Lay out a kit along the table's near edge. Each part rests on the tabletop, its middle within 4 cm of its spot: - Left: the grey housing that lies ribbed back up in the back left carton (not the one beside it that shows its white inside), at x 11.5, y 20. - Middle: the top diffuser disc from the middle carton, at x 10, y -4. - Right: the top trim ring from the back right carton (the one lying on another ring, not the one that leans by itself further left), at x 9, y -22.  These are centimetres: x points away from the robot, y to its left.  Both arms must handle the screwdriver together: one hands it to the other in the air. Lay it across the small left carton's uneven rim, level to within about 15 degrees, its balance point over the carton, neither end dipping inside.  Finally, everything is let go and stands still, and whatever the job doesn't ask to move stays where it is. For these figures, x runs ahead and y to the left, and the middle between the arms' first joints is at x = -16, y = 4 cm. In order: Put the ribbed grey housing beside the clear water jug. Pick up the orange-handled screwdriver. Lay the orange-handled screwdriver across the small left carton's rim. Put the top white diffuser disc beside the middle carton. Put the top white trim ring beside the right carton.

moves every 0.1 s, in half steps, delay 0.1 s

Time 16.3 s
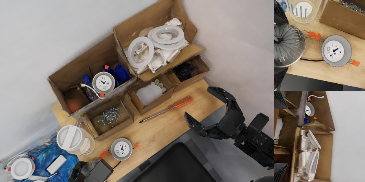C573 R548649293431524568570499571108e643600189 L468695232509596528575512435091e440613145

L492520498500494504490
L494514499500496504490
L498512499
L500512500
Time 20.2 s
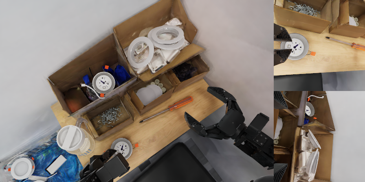C573 R548649293431524568570499571108e643600189 L490680251531586541558517420017e439616151

L554496548507512495500
L553498547507512495500e518540545
L554500548507512495500e522538545
L555506546505510494500
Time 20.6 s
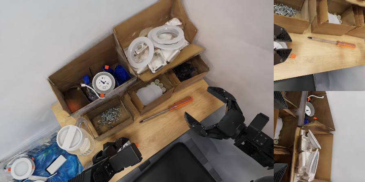C573 R548649293431524568570499571108e643600189 L501679260538582543551520417016e442623160

L555504546504510496500
L553506547506510496500
L554506548506510496500
L548508542504508496500
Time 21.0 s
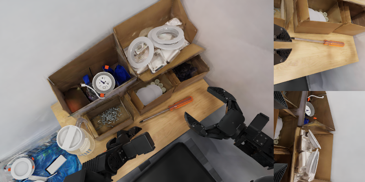C573 R548649293431524568570499571108e643600189 L512680270544579543546521414016e446628169

L530504529504504497500
L522504522503504499500
L524504523
L525504522503504499500
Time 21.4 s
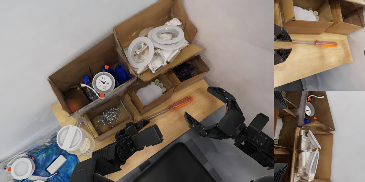C573 R548649293431524568570499571108e643600189 L518681275547577543544523413016e449631175

L520504517503504499500
L514504516
L513502513503502499500
L511500510
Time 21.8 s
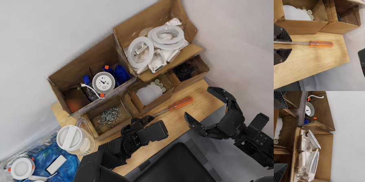C573 R548649293431524568570499571108e643600189 L522682278548576544542524412016e451632178

L509502509
L509502509500502500500
L506502510
L507502508501502498500
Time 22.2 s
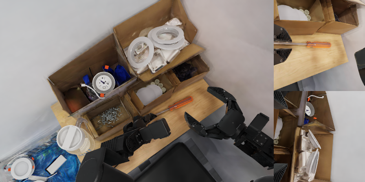C573 R548649293431524568570499571108e643600189 L523682280549576544542524412016e452633180

L505502503
hold
hold
hold
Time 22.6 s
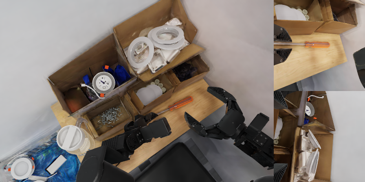C573 R548649293431524568570499571108e643600189 L524682280550575543541524412016e453633181

L510522516
L521542529
L526544524
L520538519
L516532517
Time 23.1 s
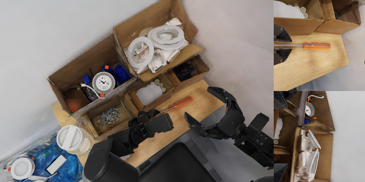C573 R548649293431524568570499571108e643600189 L528689285550575544541524412016e456635184

L515528514
L512524511
L507516508
L506514505
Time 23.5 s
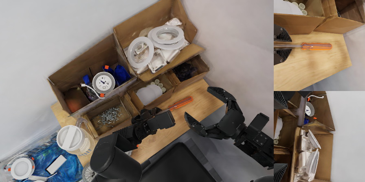C573 R548649293431524568570499571108e643600189 L530694288550575543541523412016e459636187

L506512505
L507512504
L506512505
L506512505
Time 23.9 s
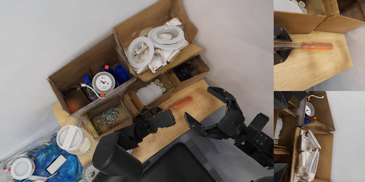C573 R548649293431524568570499571108e643600189 L531696289550575544541524412016e460637187

L504512504
L504508502
L503504499
hold
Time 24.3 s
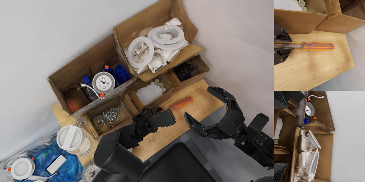C573 R548649293431524568570499571108e643600189 L531698290550575543541524412016e461637188

hold
hold
L502500501501500503483
L502500501502500501483
L503498499500502500490
